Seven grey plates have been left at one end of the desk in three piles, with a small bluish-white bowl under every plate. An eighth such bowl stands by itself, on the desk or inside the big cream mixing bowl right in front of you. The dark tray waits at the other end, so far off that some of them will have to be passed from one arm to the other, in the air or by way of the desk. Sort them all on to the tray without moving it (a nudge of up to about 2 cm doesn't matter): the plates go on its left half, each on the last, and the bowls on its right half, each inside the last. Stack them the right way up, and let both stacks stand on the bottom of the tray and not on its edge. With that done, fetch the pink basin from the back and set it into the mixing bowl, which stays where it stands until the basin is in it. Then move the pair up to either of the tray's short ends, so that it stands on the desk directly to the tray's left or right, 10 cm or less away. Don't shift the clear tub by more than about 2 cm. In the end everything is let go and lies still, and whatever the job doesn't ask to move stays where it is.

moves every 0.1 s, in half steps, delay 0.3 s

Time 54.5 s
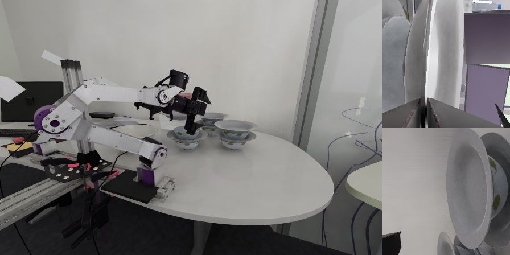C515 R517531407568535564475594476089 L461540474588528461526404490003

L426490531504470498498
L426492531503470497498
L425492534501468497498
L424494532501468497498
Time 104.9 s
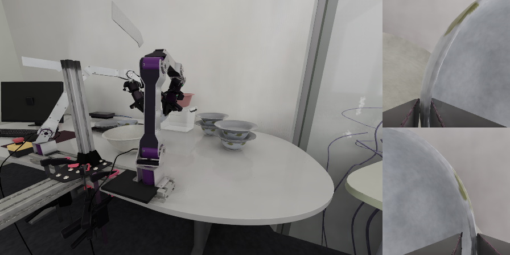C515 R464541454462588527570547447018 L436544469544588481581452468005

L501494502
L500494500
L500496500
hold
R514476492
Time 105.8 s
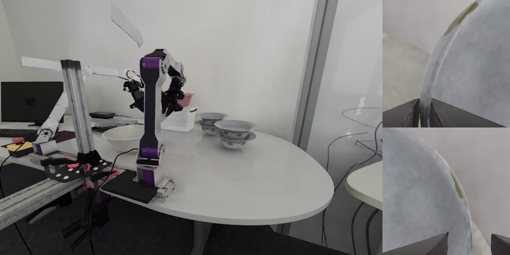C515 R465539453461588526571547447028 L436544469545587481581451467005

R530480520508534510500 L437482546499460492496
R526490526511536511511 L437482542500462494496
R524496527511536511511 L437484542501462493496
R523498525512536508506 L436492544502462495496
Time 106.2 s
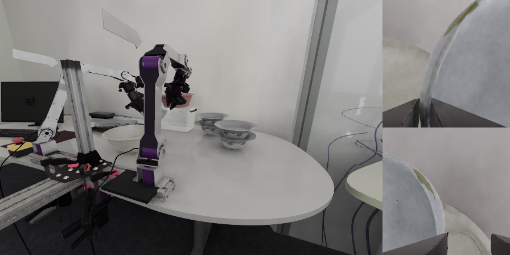C515 R471531454463586535562551440028 L430544474549586488584449481005

R523500525511536506500 L436496544500462496496
R523502525513534505500 L436504544501462497496
R523504525513534505500 L436508544502462499496
R525508524512536503500 L437510542500462500496
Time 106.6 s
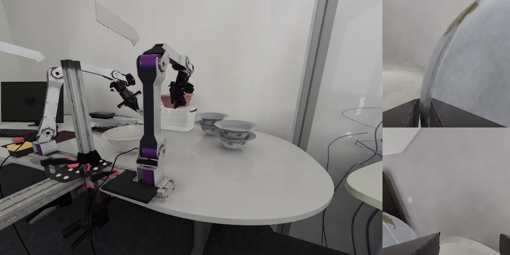C515 R476529460469580552538561430039 L418542483554584503584446506005

R523508525512536502500 L438510543500462500496
R520508526513534501500 L438508543502462499496
R516508528514534503500 L436508544502460499496
R516510528513534501500 L438508543502462499496
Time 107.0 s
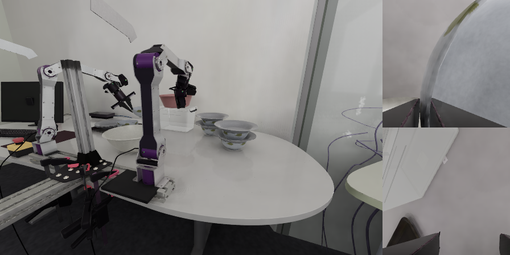C515 R482530466482573566518568429039 L406543491552584517579445528005

R516512528513534499500 L437508546504462498496
R514514529513532499500 L437512546502462499496
R515516531513532499500 L436514544502462499496
R518518532513534499500 L438518543502462499496
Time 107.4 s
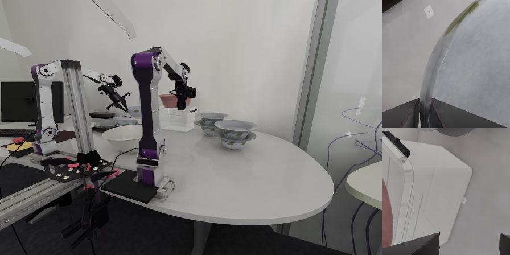C515 R487531472500566575499575434039 L395545499546583530569445547005

R515524531510534498500 L440520543502462499496
R516524532509534496500 L442526542502464499496
R514524533509532496500 L443534539502466499496
R515526535511532495500 L454552530501474502496
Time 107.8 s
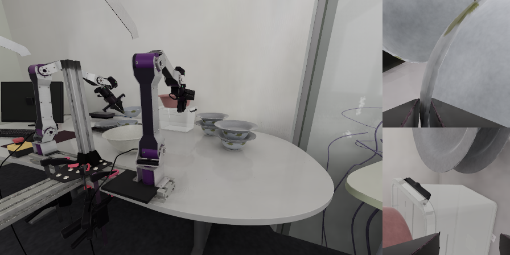C515 R492532478521557579485582445039 L384548507537583541554444563005

R517526536511534495500 L465566521499480503496
R516528539508534494500 L480574510498490501496
R516528537508530492500 L489574505
R505522528505518496500 L494552500
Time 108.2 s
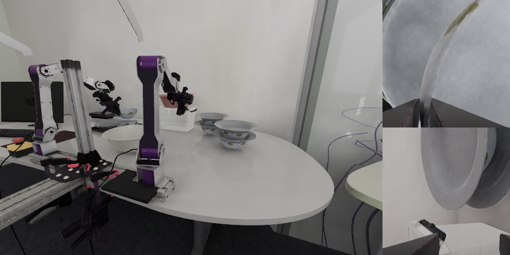C515 R497535483543549576475587457039 L375555514529582550541442571005

R509522527505520496500 L494526500498498501524
R516518528508526492500 L497506503501498502524
R510518528507520495500 L496504502499498503517
R506524524503514497500 L495510498
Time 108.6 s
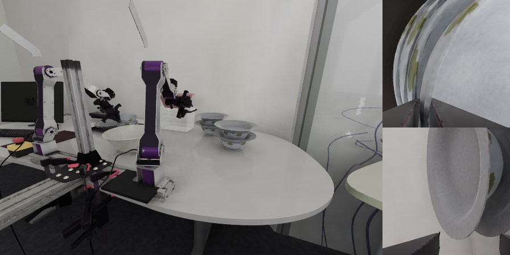C515 R501538488559543568472590467039 L373565514527582550539443572008

R506518519503510497500 L494512496
R505514517502508499500 L494514496
R506514515502508499500 L494510496
R506510515501508497500 L496508495
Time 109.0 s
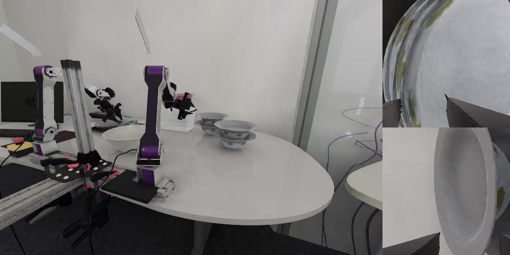C515 R505541492570538561472593475039 L374564515528581552539441571027

R505514513501508497500 L497506497
R505512513502508499500 L499504498
R502510510502506499500
R500506506
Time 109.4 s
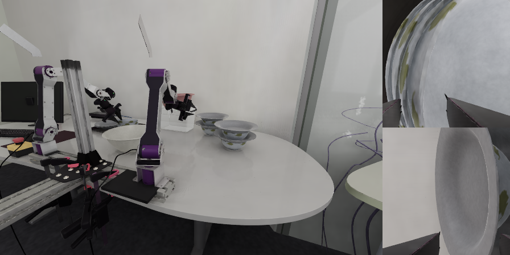C515 R507542494573536558472593477039 L373565515527582551539442572027

R497506503
R496502502
R496502502
R496502502
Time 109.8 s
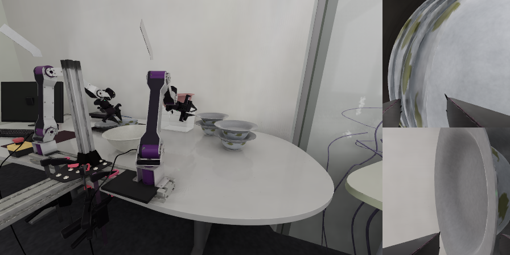C515 R507544496575535556472594479039 L373565515527582551539443572027

hold
R496500502
hold
hold
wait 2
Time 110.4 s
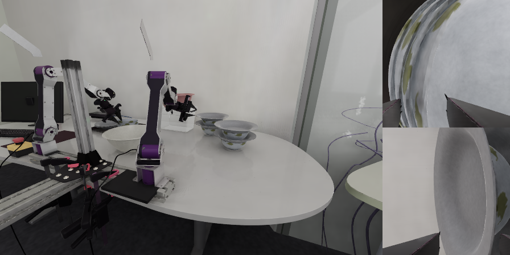C515 R507544496575535555472594479039 L373565515527582551539443572027

R509512507501500497500
R521522513503500497500
R528534514
R536536513498502496500
R537534517
R539532520
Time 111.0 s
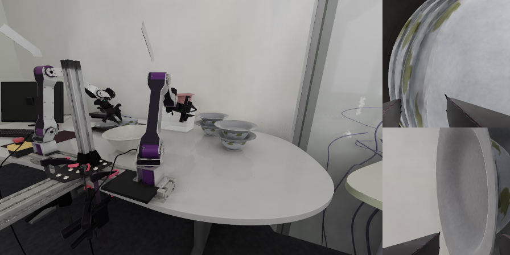C515 R508546498576533556473595481039 L373565515527582551539443572027

R536528518
R531522517
R523516514500498500483
R519512509500498500483
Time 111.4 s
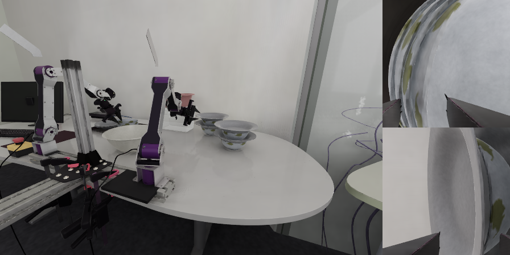C515 R514551501577532556474595481039 L373565515527582551539443572027

R514506503500500500468
R509502501500500500476
R504500500500500500490
R504498500
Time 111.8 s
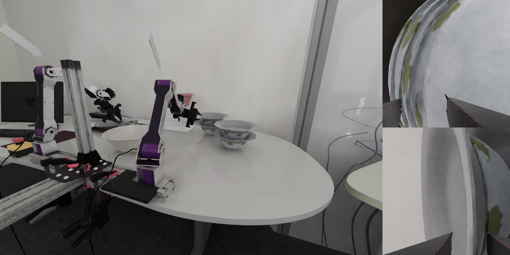C515 R517554503577532556474595481016 L373565515527582551539443572027

R506498500
R504498500
R504488500
R504474500
R504460500501500497497
R504448500
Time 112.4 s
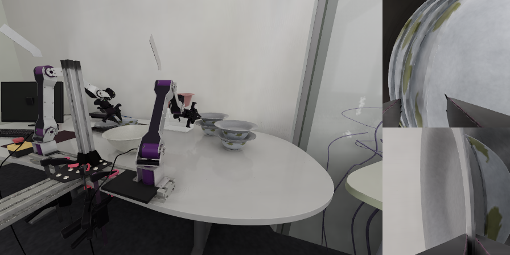C515 R518554503577532556474595481003 L373565515527582551539443572027

R503440501507500497497
R503436501507500497497
R503452501506500498497
R503468501
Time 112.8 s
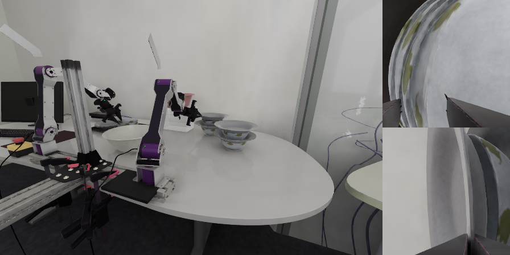C515 R518551503577532556475595479003 L373565515527582551539443572027

R502480499
R502484499
R502484499
R500486500
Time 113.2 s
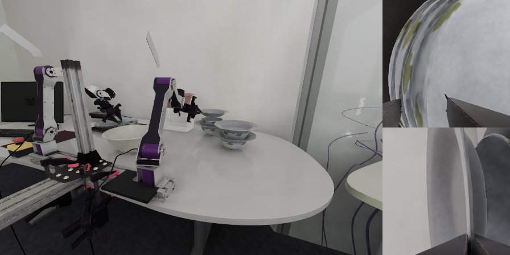C515 R518546504577531556476595481003 L373565515527582551539443572027

R500490500
R500494500
hold
hold
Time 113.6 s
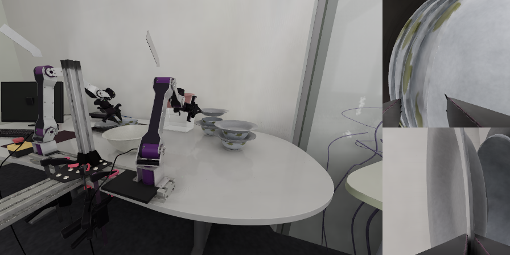C515 R518544503577530556476595481003 L373565515527582551539443572027

hold
R489478485504496494497 L492478486
R481458469509492490497 L484454472
R468448455512490488497 L481434465505504496500
R459450450512488488497 L482426467512508493500
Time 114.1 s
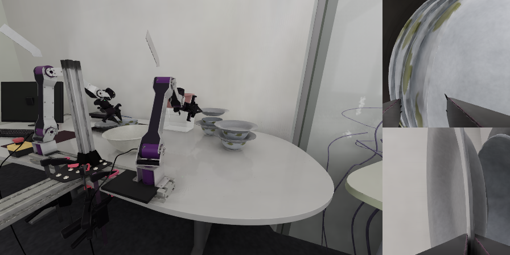C515 R518543503577530557477596481003 L373565514526582550539443573027

R453458450512484488497 L485434465518518490512
R452462448511484489497 L490440465521526487512
R452462448511484489497 L495450467522528484507
R449462450512484488497 L497454473523528484500
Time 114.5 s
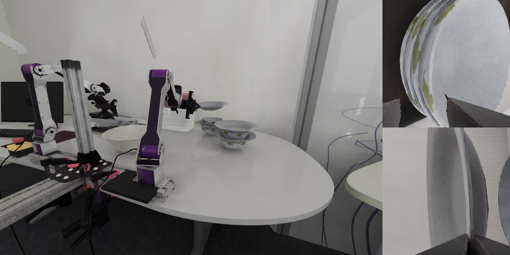C515 R514534495575518563486598488003 L370555508530581551541441570030

R442464455511484491497 L503460475522528484500
R437470459510482494497 L503462477521528483500
R429474471508480494497 L506464478518528481500
R425478477507480495497 L506468478518526481500
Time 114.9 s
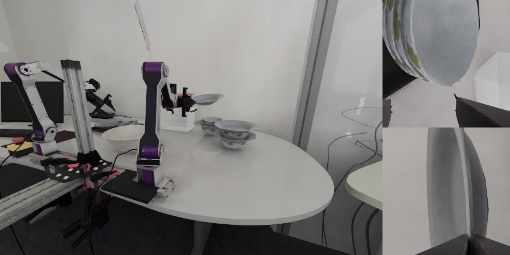C515 R507527487570508571495600493003 L370548502547572552546430555039

R419486484504476498497 L509470479518528481500
R418490487502476499497 L510470476516528480500
R419490484500476500497 L510474478513528479500
R419494482500474500497 L511474480515528479500
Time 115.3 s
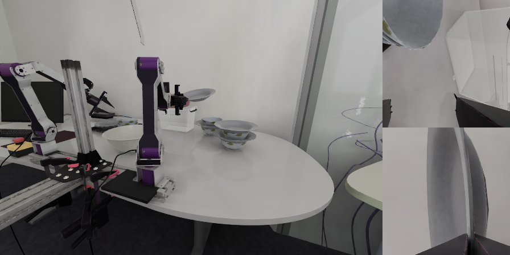C515 R494521480561501579500600498003 L372541496568557547545418534039

R420494475502472499497 L517482484513526479500
R423496472502470499497 L524490485511526480500
R424496469503470501497 L516498491506516489500
R426494468503472501497 L504502500501506497500
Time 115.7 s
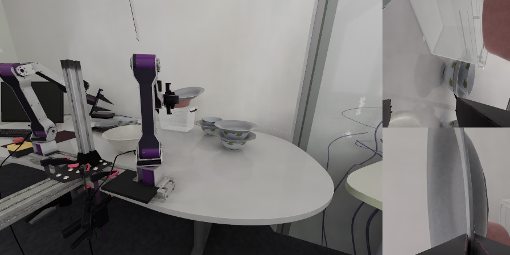C515 R479519477547501588500600499003 L376535491584541536538409517039

R423498467503470501497
R421500468502470499497 L501496502
R423506472500470500497 L500496500
R423510476500470500497 L500496500
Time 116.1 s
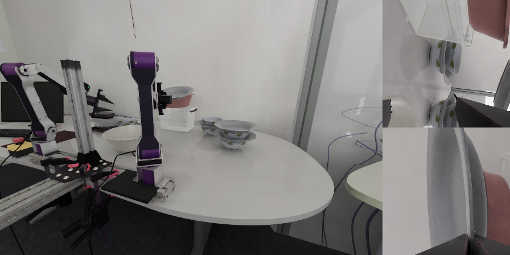C515 R467519473532500595501600500003 L378535489589535529533406512039

R424520484496472502497
R424528491494472502497
R427538502490476502497
R433550511485478500497
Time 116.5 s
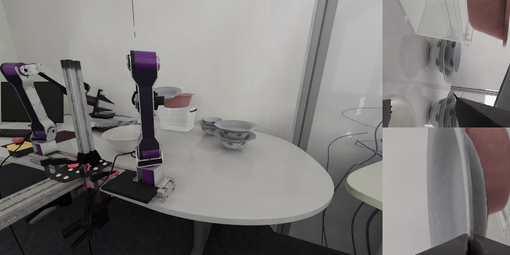C515 R453519468513500599501600500003 L378535489589535529533406511039

R438556522482482499497
R443560529480484500497
R444560532480486500497
R447560533481488497497
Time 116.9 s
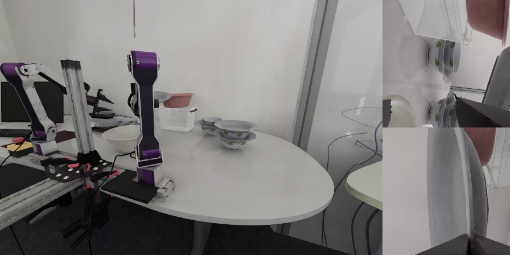C515 R439526468496506600501600494003 L378535489589534529533406511039

R465540521488492498497
R467536518489492500497
R467534518489492500497
R462536518488492498497
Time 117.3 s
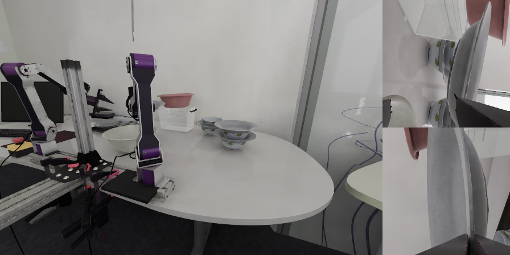C515 R431535474489517598503599483003 L378535489589534529533406511039

R474528511491494499497
R474520506494494500497
R473516503496494500497
R470516502496492500497
